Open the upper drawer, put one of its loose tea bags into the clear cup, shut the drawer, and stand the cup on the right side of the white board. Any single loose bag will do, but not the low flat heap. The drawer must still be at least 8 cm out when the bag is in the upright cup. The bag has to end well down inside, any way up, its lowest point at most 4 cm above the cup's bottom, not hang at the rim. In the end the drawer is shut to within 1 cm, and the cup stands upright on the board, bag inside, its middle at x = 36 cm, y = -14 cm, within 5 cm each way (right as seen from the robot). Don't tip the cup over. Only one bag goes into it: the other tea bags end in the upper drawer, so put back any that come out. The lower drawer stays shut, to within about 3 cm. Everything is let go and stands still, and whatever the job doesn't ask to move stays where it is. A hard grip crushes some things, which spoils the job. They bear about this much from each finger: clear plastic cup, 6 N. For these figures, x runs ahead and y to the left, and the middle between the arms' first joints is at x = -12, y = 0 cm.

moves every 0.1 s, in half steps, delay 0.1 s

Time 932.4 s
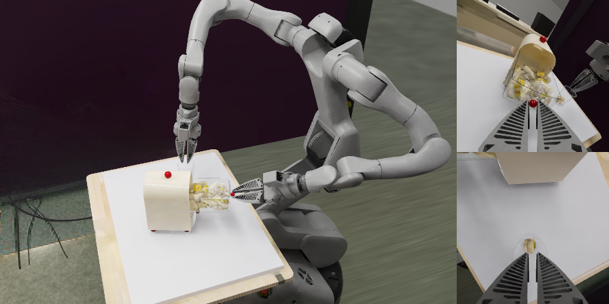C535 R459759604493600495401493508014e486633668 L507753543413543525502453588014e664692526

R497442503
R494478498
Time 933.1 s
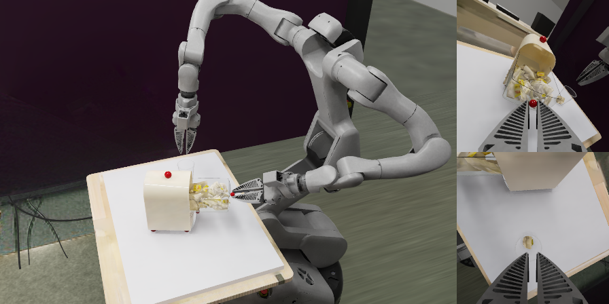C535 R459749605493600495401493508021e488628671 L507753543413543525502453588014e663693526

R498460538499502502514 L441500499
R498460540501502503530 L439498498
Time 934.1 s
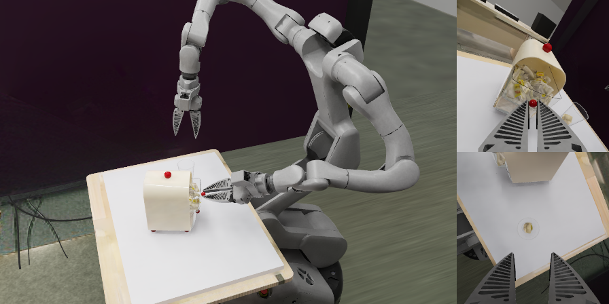C535 R460737616493600495401493508069e493617681 L481753543413542525502453588014e640707517

L483500500
L485500501
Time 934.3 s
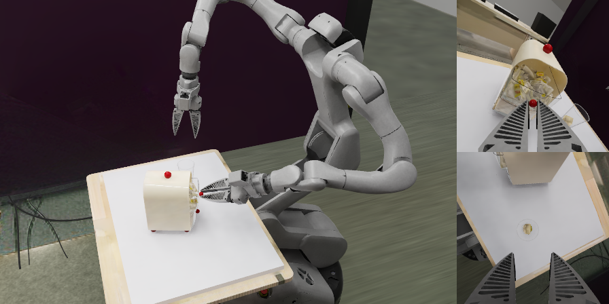C535 R460737616493600494401493508069e494616680 L480753543413543525502453588014e638708517

L487500501
L487500499
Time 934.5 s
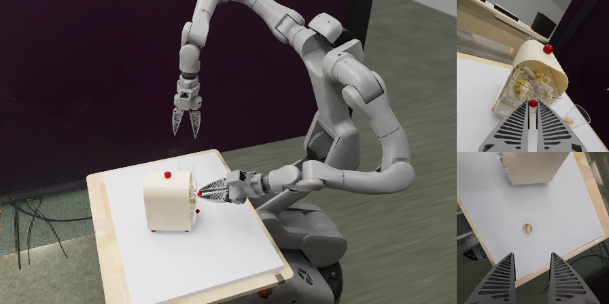C535 R460737616493600494401493508069e494616680 L478753543413543525502453588014e637708516

Re505484493 L487500499
Re505484491 L487500501e487512506
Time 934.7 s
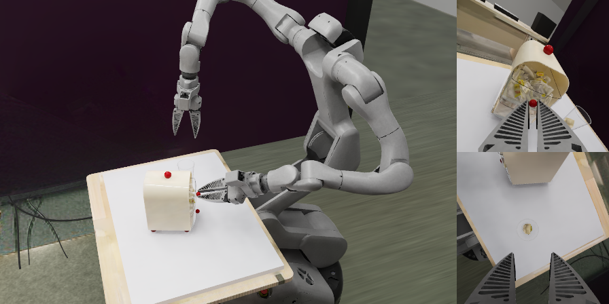C535 R460737616493600494401493508069e494616680 L477753543413543525502453588014e636709516

R498496495 L491500501e491510507
L496500500
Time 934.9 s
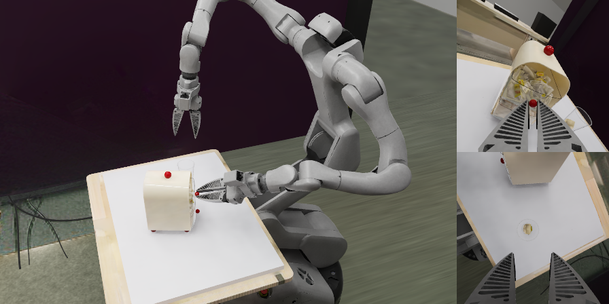C535 R460737616493600494401493508069e494614680 L476753543413543525502453588014e635710517

hold
hold
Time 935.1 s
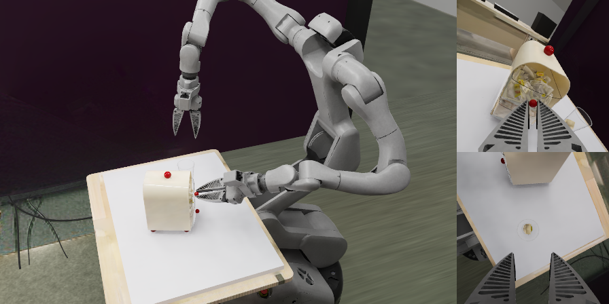C535 R460737616493600494401493508069e494614680 L476753543413543525502453588014e634710517

hold
L497500501500500500522
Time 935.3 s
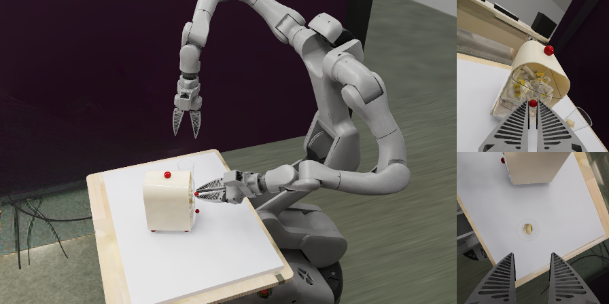C535 R460737616493600494401493508069e494614680 L476753543413543525502453588014e634710517

L497500501500500500522
L498500499500500500512
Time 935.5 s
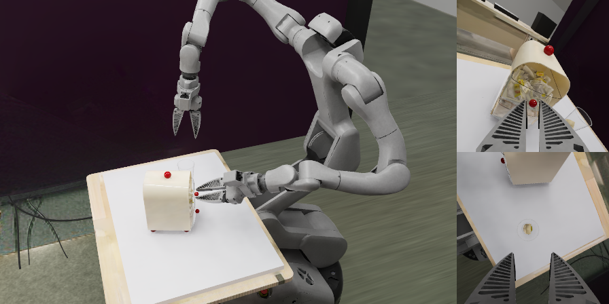C535 R460737616493600494401493508069e495614679 L476753544413543525502453588028e634710517

hold
hold
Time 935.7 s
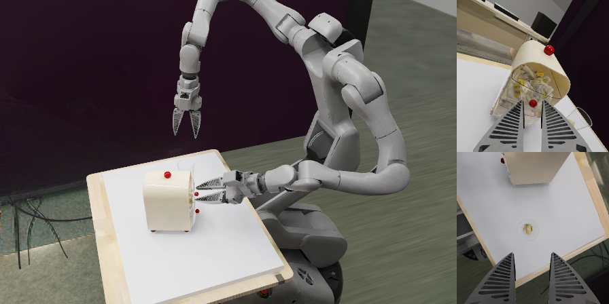C535 R460737616493600494401493508069e495614679 L476753543413543525502453588034e634710517

hold
L526476493500500500519
L552454486500500500519
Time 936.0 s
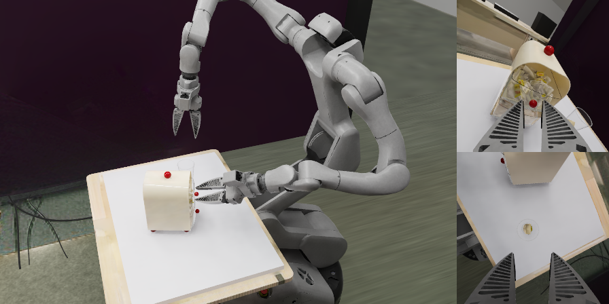C535 R460737616493600494401493508069e495614679 L476752543413543525502453588039e635710517

L568452489500502500526
L571458493499502497519
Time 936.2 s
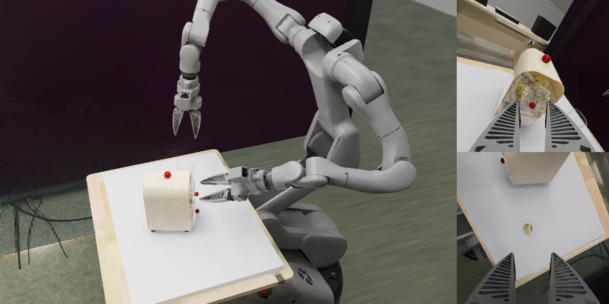C535 R460737616493600494401493508069e495614679 L481746540412542524502453588056e640707517

L545478504501502498509
L518500509
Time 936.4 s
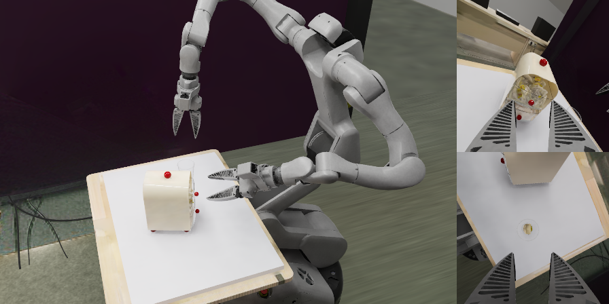C535 R460737616493600494401493508069e495614679 L487742539413542524502454589069e646704518

L504502506
L503498503
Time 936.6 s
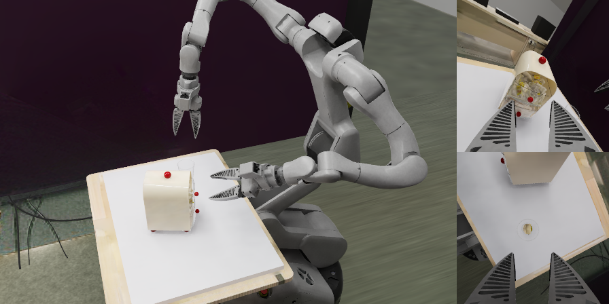C535 R460737616493600494401493508069e495614679 L488742539413543524502454589069e647703518

hold
hold
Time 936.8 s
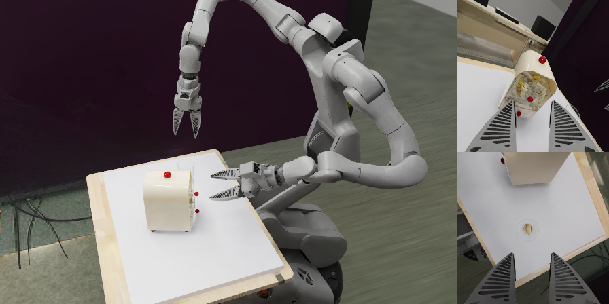C535 R460737616493600494401493508069e495614679 L489742539413543524502454589069e647703518

hold
hold
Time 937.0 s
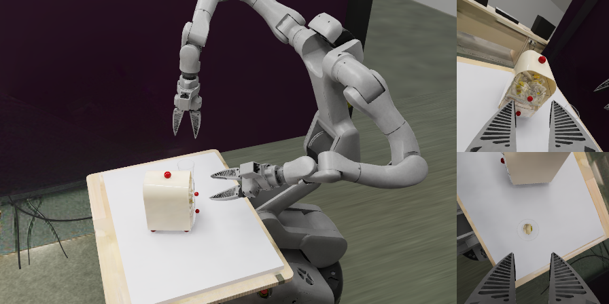C535 R460737616493600494401493508069e495614679 L489742539413543525502453588069e647703518

hold
hold
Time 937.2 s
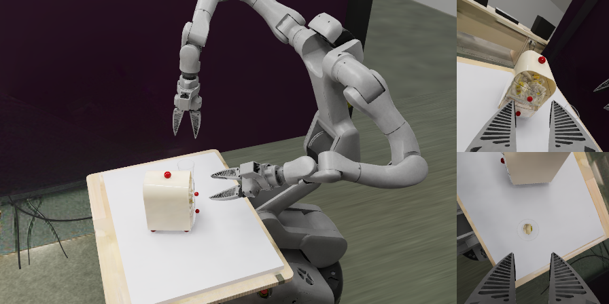C535 R460737616493600494401493508069e495614679 L489742539413543525502453588069e647703518

hold
hold
